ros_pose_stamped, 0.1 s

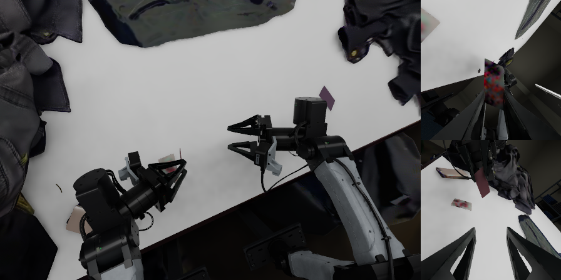R 406 -114 134, 32 89 -32, 87 -14 48, 53. L 386 34 155, 18 -89 -42, 73 -17 67, 31. Camera 493 36 701, -12 -16 -98, -32 -93 19
right_pose: {position: {x: 0.4062, y: -0.1139, z: 0.1340}, orientation: {x: -0.518, y: -0.627, z: -0.548, w: 0.197}}
right_gripper: {position: 0.0527}
left_pose: {position: {x: 0.3861, y: 0.0340, z: 0.1553}, orientation: {x: 0.750, y: 0.383, z: -0.145, w: 0.520}}
left_gripper: {position: 0.0313}

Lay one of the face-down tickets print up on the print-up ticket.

right_pose: {position: {x: 0.3973, y: -0.1516, z: 0.1294}, orientation: {x: -0.589, y: -0.588, z: -0.520, w: 0.192}}
right_gripper: {position: 0.0563}
left_pose: {position: {x: 0.3820, y: 0.0302, z: 0.1343}, orientation: {x: 0.800, y: 0.356, z: -0.114, w: 0.470}}
left_gripper: {position: 0.0273}
